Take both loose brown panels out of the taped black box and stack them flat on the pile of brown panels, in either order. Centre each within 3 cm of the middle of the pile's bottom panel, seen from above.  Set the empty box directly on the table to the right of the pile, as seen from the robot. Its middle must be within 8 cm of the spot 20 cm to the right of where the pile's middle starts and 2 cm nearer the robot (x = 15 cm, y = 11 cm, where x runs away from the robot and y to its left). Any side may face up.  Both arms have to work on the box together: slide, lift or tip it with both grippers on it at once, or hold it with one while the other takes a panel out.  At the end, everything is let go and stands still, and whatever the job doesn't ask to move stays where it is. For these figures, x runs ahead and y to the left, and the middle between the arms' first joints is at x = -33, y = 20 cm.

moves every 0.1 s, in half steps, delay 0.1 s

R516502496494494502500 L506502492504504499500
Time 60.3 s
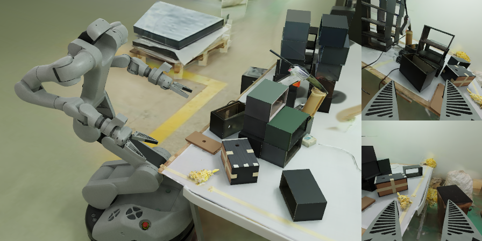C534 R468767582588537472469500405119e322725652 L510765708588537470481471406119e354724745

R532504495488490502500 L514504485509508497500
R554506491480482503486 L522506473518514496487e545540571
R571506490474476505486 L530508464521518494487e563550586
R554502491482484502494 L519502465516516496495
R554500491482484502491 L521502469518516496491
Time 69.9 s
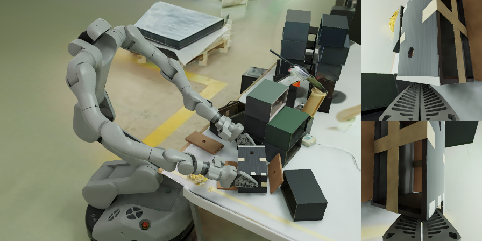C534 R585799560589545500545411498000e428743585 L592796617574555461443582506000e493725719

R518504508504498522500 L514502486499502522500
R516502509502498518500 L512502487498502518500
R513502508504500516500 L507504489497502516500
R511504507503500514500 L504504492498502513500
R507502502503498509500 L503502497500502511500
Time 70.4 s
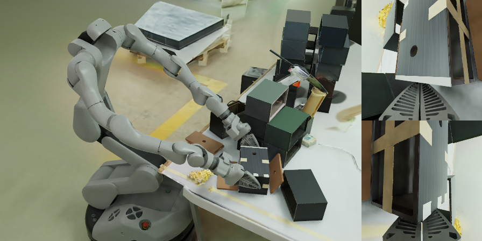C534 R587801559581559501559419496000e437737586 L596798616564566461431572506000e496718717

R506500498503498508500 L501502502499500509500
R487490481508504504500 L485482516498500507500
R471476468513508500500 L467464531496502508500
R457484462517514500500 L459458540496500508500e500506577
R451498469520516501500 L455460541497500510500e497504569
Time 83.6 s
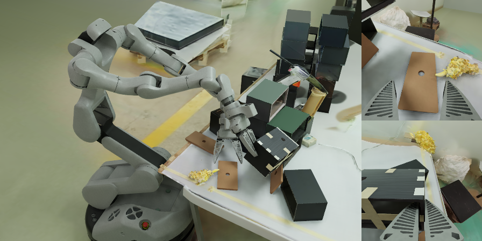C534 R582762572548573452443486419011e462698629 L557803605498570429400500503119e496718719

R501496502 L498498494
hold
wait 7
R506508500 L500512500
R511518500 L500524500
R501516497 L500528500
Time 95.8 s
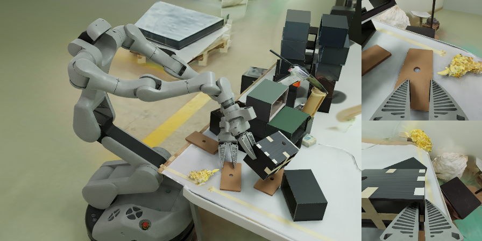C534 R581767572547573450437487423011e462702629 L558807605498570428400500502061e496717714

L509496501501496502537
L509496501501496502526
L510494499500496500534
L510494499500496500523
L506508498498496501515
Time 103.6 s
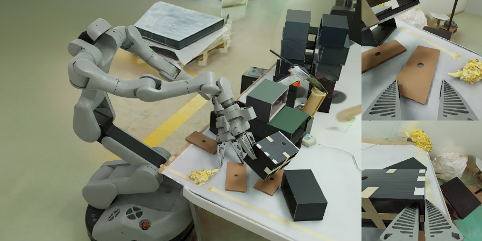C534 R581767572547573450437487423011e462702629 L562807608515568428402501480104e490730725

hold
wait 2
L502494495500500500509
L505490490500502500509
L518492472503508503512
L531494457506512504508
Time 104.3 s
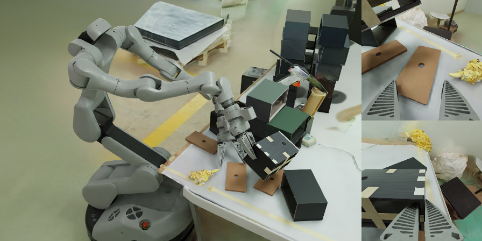C534 R581767572547573450437487423011e462702629 L563807607514569429402501482115e490729724

L500500500500500500505
L500500500
L498508505
L495498504
L495502504e501500502
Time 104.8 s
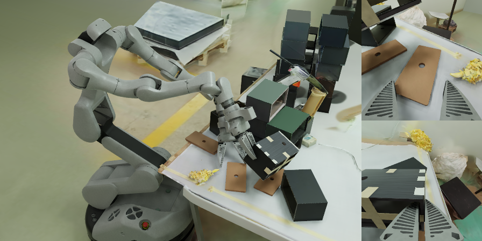C534 R581767572547573450437487423011e462702629 L563807608514569429402501482119e491727723

hold
hold
hold
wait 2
L502492499
L502488499
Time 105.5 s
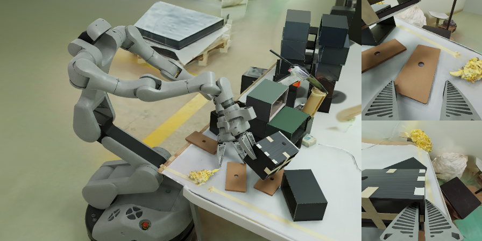C534 R581767572547573450437487423011e462702629 L563807608514569429402501482119e491727724

L500482500
L500480500
L506486492503500501500
L513496483503500503500
L515498476503498503500
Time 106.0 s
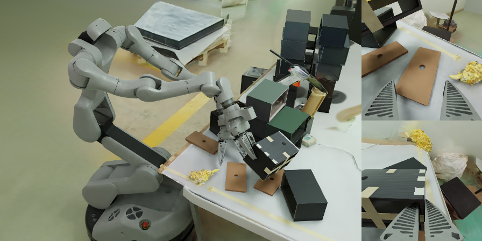C534 R581767572547573450437487423011e462702629 L564805607513570430402500481119e492725722

L516496473504498501500
L516498473
L518500472504500501500
L510510481
L504514488
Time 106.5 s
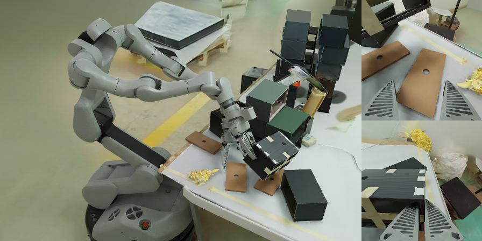C534 R581767572547573450437487423011e462702629 L568805601513572432402499480119e495718712

L499518496
L499512498
L497508499
L496506501
L489504506499504498500
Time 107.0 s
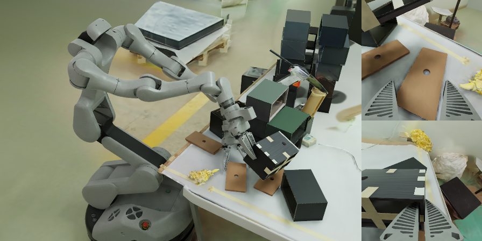C534 R581767572547573450437487423011e462702629 L568808600513572432402499480119e495717709

L484508514500506500500
L481510518503506501500
L483508517502508499500
L481506518500508500500
L483506519500508500500
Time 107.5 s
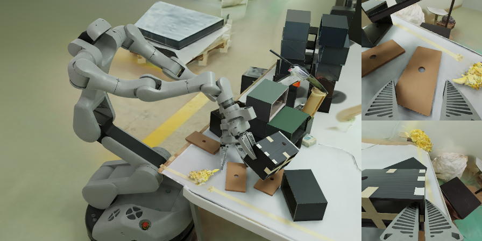C534 R581767572547573450437487423011e462702629 L564808603509572431401499486119e494720714

L481506519502508499500
L481508519502508499500
L483508519503506501500
L486508515502506499500
L488508513
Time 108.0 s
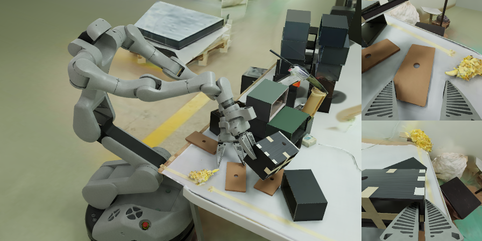C534 R581767572547573450437487423011e462702629 L560808607506572431400499491119e494722718

L488508513500504500500
L488506513501506502500
L488506513
L491506510
L492508507
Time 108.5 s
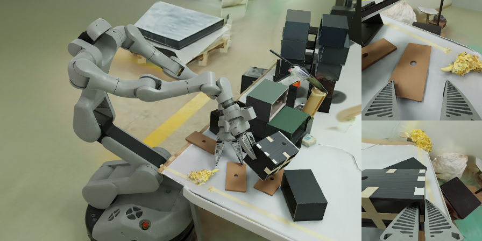C534 R581767572547573450437487423011e462702629 L558808608503572431400499495120e494722721

L496508506
L498506505
L497506503
L497506503
L497506503
L497506503
L497506503
L497506503
L499504503
L499504503
L497506503
L497506503
L499494504
L499484504
L506468504500500500495
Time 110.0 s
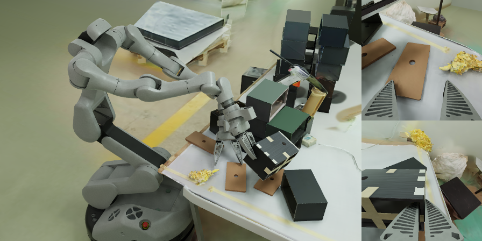C534 R581767572547573450437487423011e462702629 L557807609503572431400499495120e494723722

L513452502500498500495
L523462494498486505490
L529480485496478508493
L525494480497474510490
L522496479495474510494
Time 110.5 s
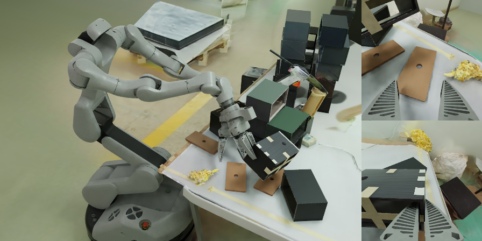C534 R581767572547573450437487423011e462702629 L563801609509572431402494481104e494722721

L523496481495476510490
L523498481497476510493
L522496479498474511489
L522492477495476510493
L524492479495476510490
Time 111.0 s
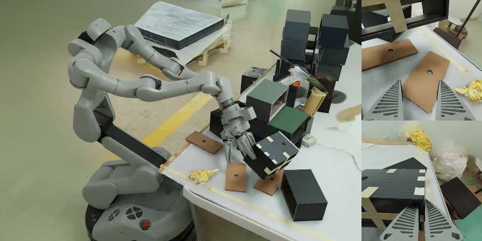C534 R581767572547573450437487423011e462702629 L570801606518571432410485459086e493723716

L524492479497474510494
L524492477497476510490
L523492475495476510493
L524492479497476510490
L522492477497478510494
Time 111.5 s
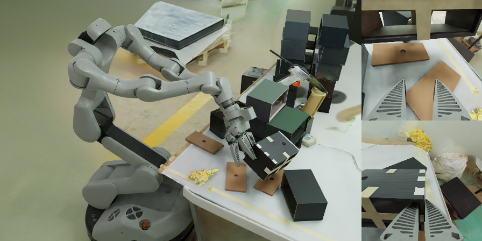C534 R581767572547573450437487423011e462702629 L577802603527572436424476440068e493721709

L512490481498486505500
L505498483
L501506491
L502508495
L504504492
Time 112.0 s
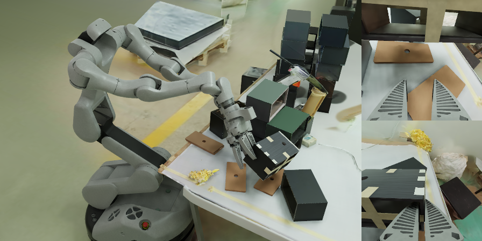C534 R581767572547573450437487423011e462702629 L578804602529573438428473435065e493719705

L504504492
L504498492
L504498494
L504502494
L504502494
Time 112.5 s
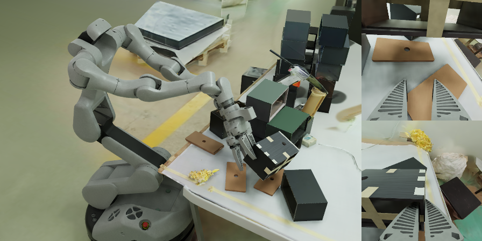C534 R581767572547573450437487423011e462702629 L578806602529573438429473435065e493718705

L504496494
L504492494
L504492494
L504492494
L504492494
L503494497
